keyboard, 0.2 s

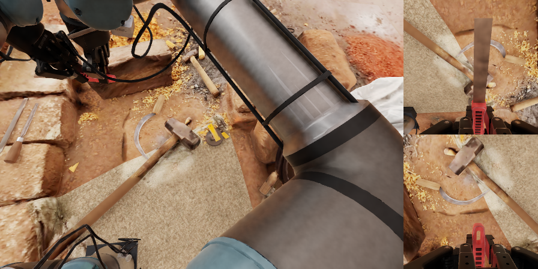R -229 395 368, -14 99 0, 2 0 -100, 21. L -282 395 366, 47 88 1, -2 0 100, 20. Camera 844, 6 89 46, 100 -7 0

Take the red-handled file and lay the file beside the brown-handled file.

R> x21 L> x20
